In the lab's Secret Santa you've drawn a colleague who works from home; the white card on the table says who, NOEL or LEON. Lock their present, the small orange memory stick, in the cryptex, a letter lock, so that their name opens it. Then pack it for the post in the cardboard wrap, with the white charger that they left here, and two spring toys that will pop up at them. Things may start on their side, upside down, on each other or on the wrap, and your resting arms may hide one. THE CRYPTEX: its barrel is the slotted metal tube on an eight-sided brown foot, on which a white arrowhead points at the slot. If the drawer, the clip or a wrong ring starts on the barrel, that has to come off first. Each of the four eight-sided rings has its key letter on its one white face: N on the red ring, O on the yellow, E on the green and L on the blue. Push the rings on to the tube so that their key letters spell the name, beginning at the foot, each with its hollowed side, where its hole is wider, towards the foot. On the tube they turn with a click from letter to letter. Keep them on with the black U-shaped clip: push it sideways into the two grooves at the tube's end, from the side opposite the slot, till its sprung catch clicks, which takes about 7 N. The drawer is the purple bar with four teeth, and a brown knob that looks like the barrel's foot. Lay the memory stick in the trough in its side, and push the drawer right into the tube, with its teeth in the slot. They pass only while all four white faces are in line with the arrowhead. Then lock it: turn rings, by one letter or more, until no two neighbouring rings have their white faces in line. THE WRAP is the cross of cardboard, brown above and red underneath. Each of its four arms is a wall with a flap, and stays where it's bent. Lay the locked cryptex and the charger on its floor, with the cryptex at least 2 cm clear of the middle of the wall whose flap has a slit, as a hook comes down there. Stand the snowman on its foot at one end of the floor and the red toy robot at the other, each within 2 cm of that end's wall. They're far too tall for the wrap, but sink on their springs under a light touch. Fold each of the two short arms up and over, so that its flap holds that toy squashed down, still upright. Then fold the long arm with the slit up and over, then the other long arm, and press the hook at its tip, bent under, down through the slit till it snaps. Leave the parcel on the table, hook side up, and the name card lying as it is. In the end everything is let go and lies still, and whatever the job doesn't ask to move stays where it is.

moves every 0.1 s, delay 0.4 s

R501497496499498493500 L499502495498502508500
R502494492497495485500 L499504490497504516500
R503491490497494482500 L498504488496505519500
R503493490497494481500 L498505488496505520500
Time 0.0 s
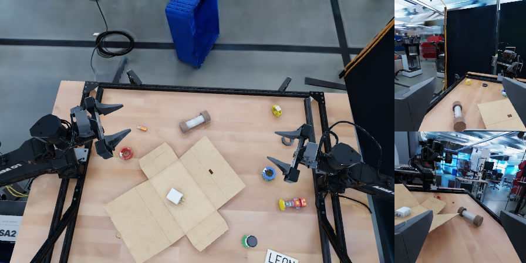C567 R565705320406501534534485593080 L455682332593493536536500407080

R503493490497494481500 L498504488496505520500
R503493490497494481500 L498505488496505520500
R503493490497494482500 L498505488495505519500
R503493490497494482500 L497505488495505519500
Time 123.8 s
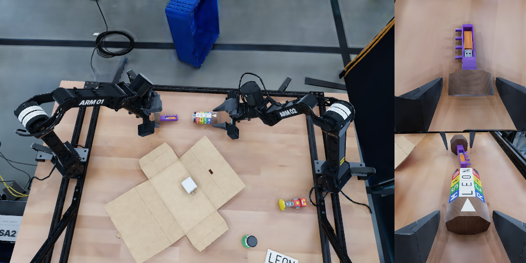C567 R522747362413549503504501600062 L468748362546588506511500401064

hold
hold
hold
hold
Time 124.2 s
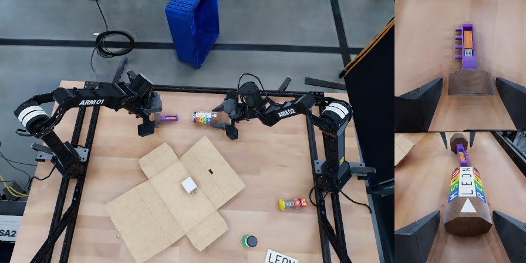C567 R522748362413549503504501600062 L468748362546589506511500401064

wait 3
R500499500500500500460 L500500500500499500460
R500499500500500500460 L501499500500499500460
R500500501500500500460 L500500499500500500460
R500500500500500500460 L500500500500500500460
R500500500500500500460 L500500500500500500460
R500500500500500500460 L500499501500500500460
R500493499493500500490 L505486497506503498490
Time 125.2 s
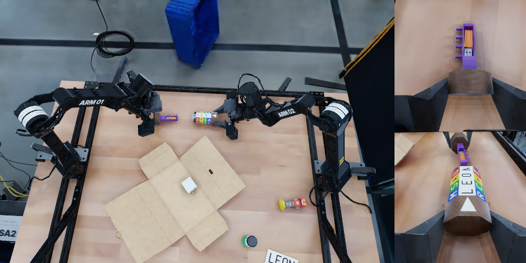C567 R522748362413549503504501600046 L468748362546589506512500401046

R500487497485500500490 L510473495512506495490
R501483496481500500490 L515470491514508493490
R502483494481500501490 L516473491514508493490
R502486493482500501490 L517473490515508493490
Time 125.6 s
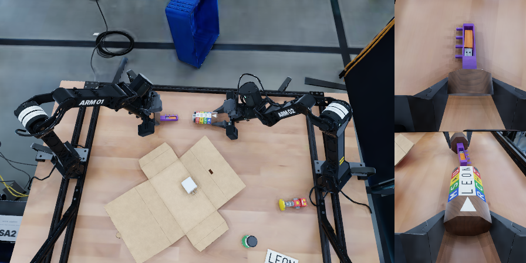C567 R522748362413549502504503600046 L468746361547588507511502401046

R501487494482500501490 L518472490515508493490
R501488494482499501490 L519471490515508493490
R502487493481499501490 L518471491514507493490
R502486493481500501490 L511483494509504496490
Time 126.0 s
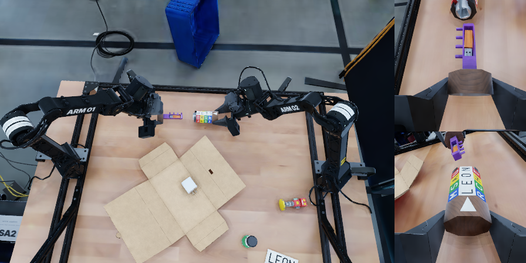C567 R522742360412547490505530595046 L475735358557580518501522402046

R502486492481500501490 L503494498503502499490
R502486493482500501490
R503486492482500501490
R502486492482500501490
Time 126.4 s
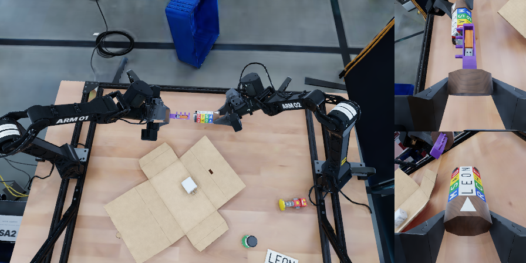C567 R523737357412542478505554584046 L482725354566570526494539408046

R502487491481499501490
R503487493482499501490
R502488494486500501490
R502491495489500500490
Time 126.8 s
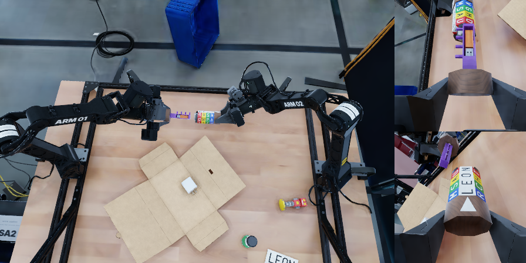C567 R523732354411533470504573568046 L481725355566571525494539408046

R501494497494500500490
R501496498495500501490
R501495498494500501490
R500494497493500501490
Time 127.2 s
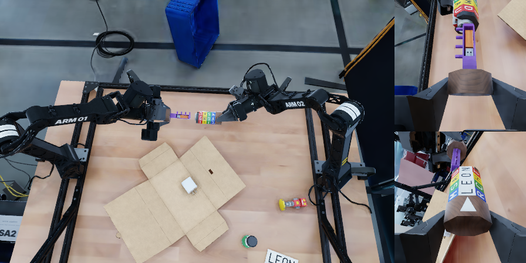C567 R524728352410525464504586551046 L481725355566571525494539408046

R501495498493500500490
R501495497494500500490
R501495498495500500490
R500497499497500500490
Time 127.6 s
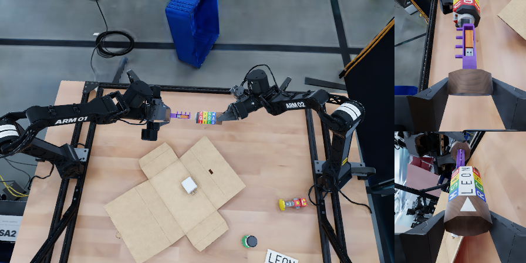C567 R524726351410521462503590544046 L481725355566571525494539408046

hold
hold
hold
hold
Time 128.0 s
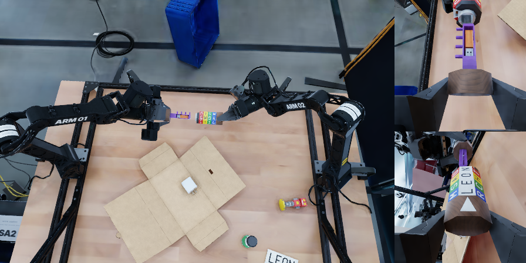C567 R524724350410518461503593537046 L481725355566571525494539408046

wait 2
L505501500500499500490
L509502500501498500490
L511501500
L510501501
L511500500
L513499500
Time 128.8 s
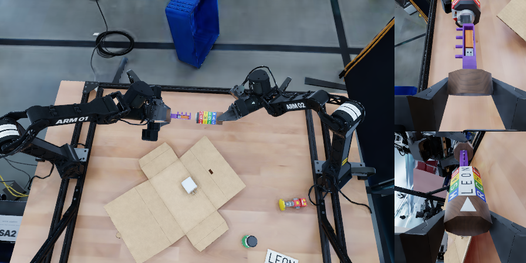C567 R524724350410518461503593537046 L483725354566571526494539408046

L515499499
R499499499 L518499499
R498497498 L522497499
R497498498 L526494498500501497490
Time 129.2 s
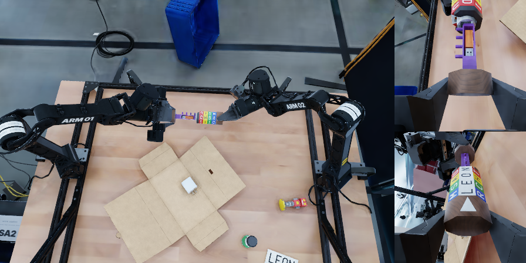C567 R525725350410518462504593536046 L486726355564571528495540409046

L521498499
L520497498
L516497499
L509498500
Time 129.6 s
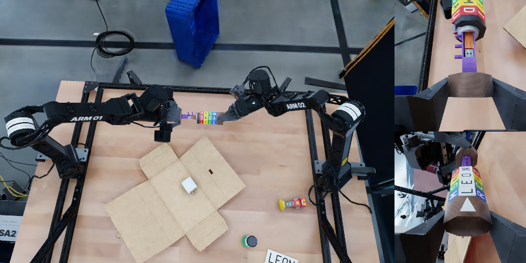C567 R525724350410518461503593537046 L493726355564572528495540408046

L506499500
L507498499
L508499499
L507499499
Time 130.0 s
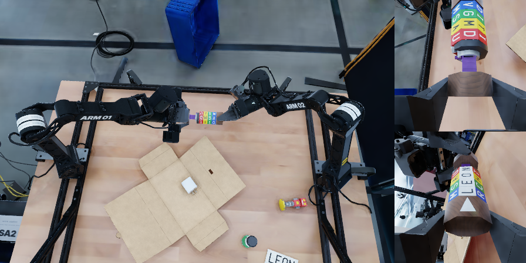C567 R524724350410518461503593537046 L500726354565571528495540408046

L506499499
L506499500
L506499500
L505499499
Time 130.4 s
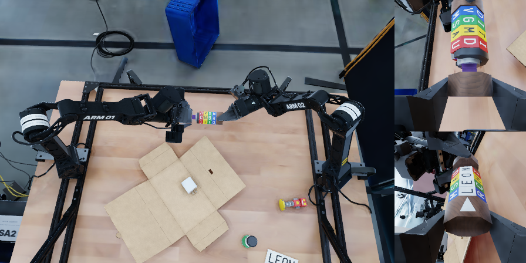C567 R524724350410518461503593537046 L502726354565571528495540409046

L503500500
L502499500
hold
hold
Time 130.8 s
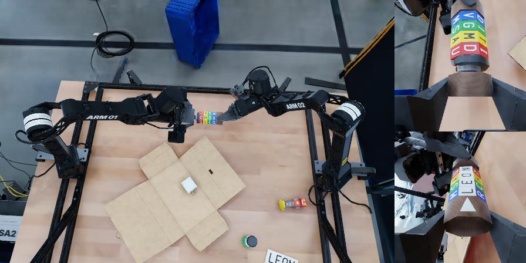C567 R524724350410518461503593537046 L504726354565571528495540409046

hold
L501500499500500499514
L500500500500500499513
L500499500500500500511
hold
